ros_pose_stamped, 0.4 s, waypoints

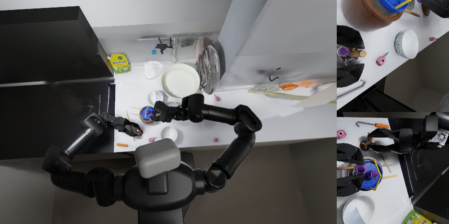R 382 38 187, 24 65 -72, 94 -35 0, 22. L 303 148 65, -30 -70 -65, -92 39 1, 32. Camera 77 -49 1219, 29 -1 -96, -7 -100 -1
right_pose: {position: {x: 0.3817, y: 0.0380, z: 0.1866}, orientation: {x: -0.760, y: -0.530, z: -0.308, w: 0.215}}
right_gripper: {position: 0.0217}
left_pose: {position: {x: 0.3030, y: 0.1477, z: 0.0648}, orientation: {x: 0.503, y: -0.756, z: 0.228, w: 0.352}}
left_gripper: {position: 0.0322}

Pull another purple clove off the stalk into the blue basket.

right_pose: {position: {x: 0.3811, y: 0.0390, z: 0.1871}, orientation: {x: -0.760, y: -0.530, z: -0.307, w: 0.217}}
right_gripper: {position: 0.0074}
left_pose: {position: {x: 0.3087, y: 0.1449, z: 0.0653}, orientation: {x: 0.462, y: -0.780, z: 0.217, w: 0.362}}
left_gripper: {position: 0.0000}
